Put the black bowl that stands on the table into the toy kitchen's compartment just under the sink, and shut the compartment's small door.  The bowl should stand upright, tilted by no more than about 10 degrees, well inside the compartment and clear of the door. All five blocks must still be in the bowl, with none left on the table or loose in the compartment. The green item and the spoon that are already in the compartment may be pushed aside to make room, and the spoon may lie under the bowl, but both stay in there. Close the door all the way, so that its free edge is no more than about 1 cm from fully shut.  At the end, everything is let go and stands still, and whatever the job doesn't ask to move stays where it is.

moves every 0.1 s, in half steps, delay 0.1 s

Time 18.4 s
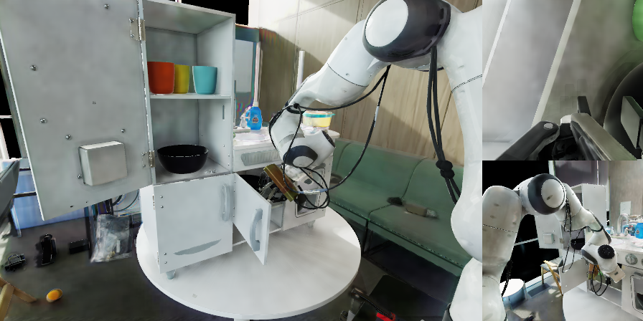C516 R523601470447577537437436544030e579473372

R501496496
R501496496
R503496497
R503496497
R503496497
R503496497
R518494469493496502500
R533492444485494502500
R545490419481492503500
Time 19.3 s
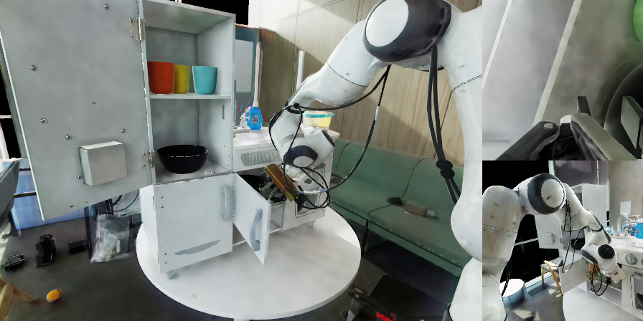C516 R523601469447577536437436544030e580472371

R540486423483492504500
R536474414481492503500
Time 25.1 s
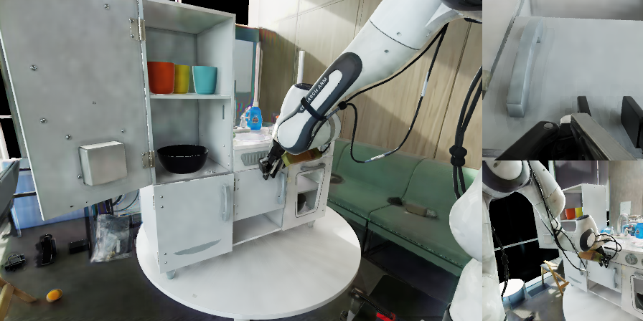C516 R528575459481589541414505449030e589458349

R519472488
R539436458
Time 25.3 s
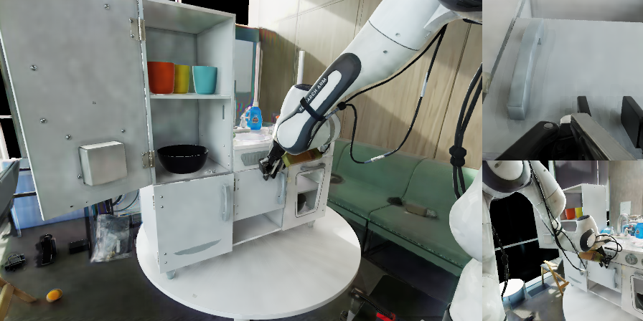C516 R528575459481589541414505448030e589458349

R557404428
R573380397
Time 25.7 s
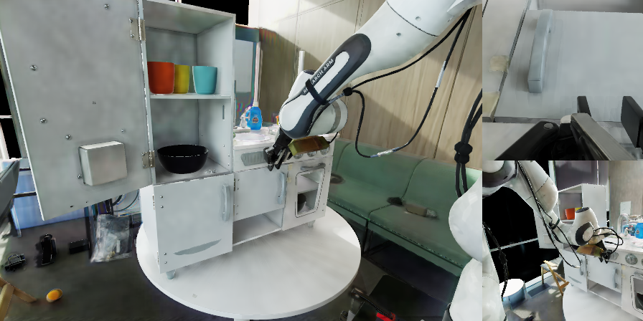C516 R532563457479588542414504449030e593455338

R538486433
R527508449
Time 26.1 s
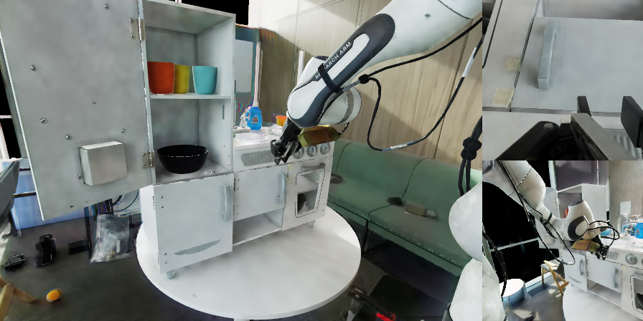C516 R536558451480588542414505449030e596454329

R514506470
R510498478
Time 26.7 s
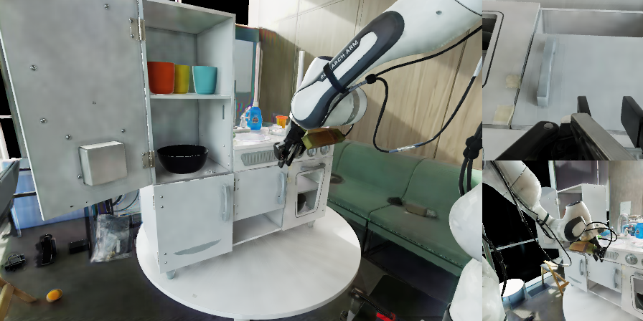C516 R538558446481589541414506449030e597454325

R499504506
R499504506
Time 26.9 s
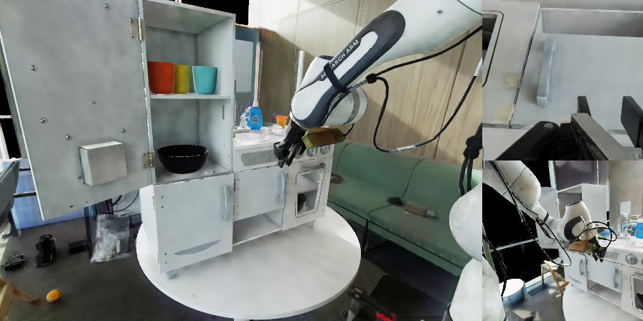C516 R538558446481589541414506449030e597454325

R499504506
R497504505
R497504505
R497504505
R497504505
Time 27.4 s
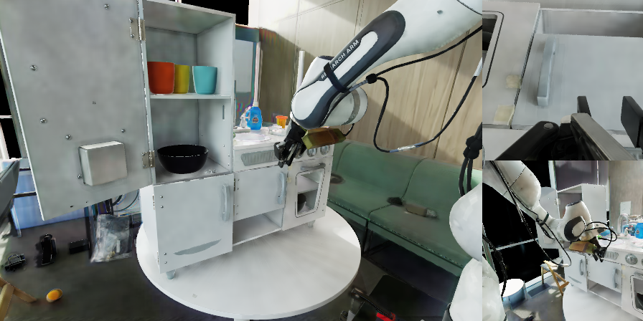C516 R538558446481589541414506449030e597454325

R497502505
R497500505
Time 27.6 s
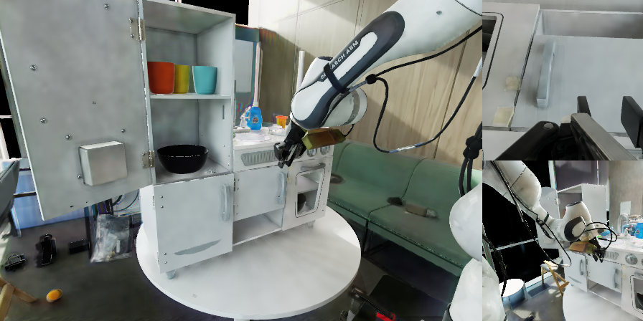C516 R538559446481590540414505449030e597454326

R497496505
R497496505
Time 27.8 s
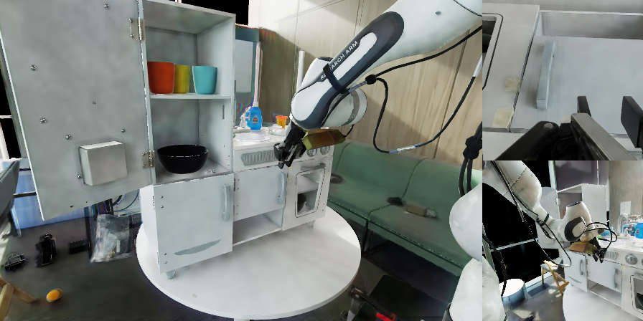C516 R538559446481590540414505449030e597454326

R499496504
R499498504
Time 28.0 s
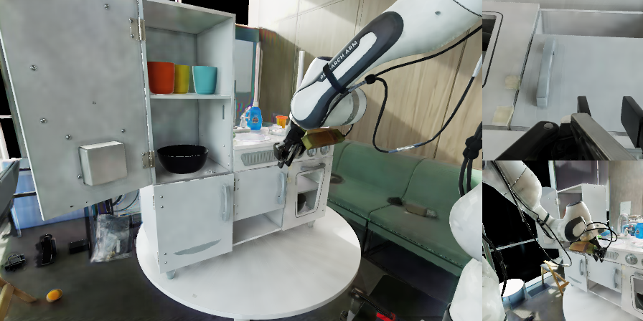C516 R538559447481589541414505449030e597454326

hold
hold
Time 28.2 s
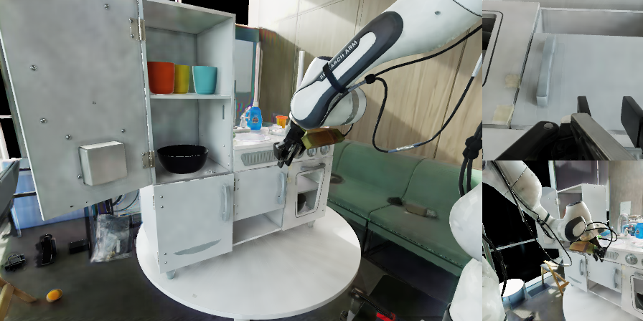C516 R537559447481589541414505449030e597454326

hold
hold
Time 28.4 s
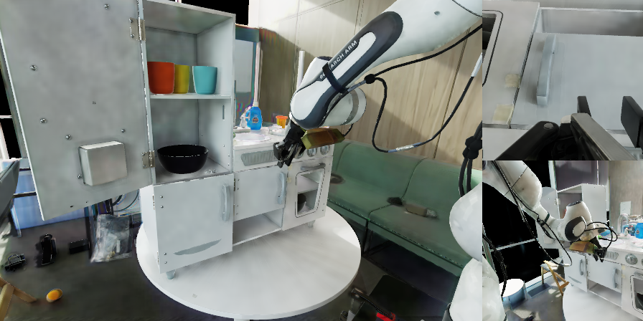C516 R537559447481589541414505449030e597454326

hold
hold
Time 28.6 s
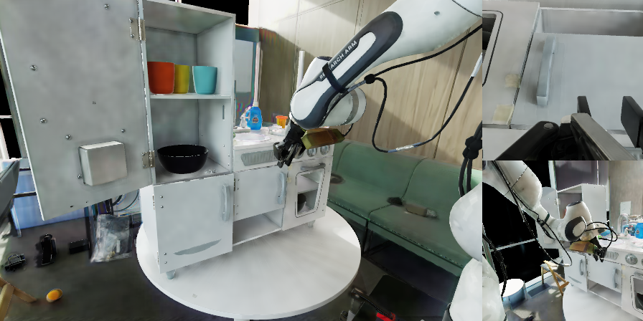C516 R537559447481589541414505449030e597454326

hold
hold
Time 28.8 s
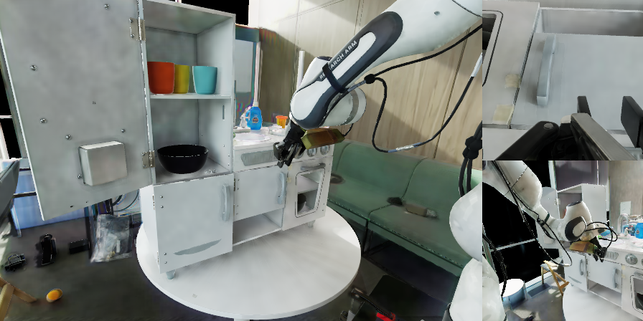C516 R537559447481589541414505449030e597454326

hold
hold
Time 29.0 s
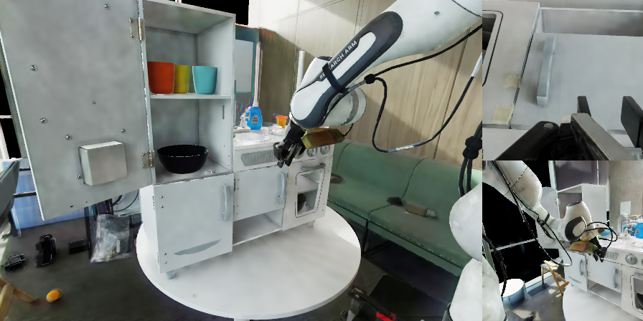C516 R537559447481589541414505449030e597454326

hold
hold
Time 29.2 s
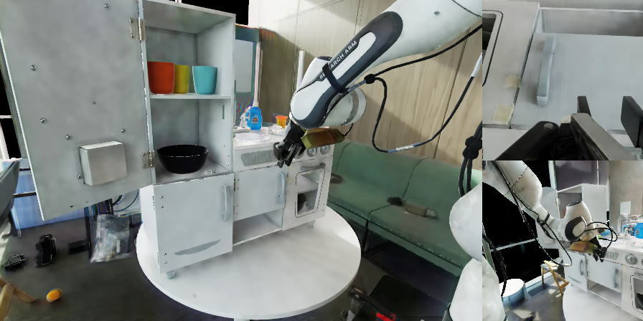C516 R537559447481589541414505449030e597454326

done
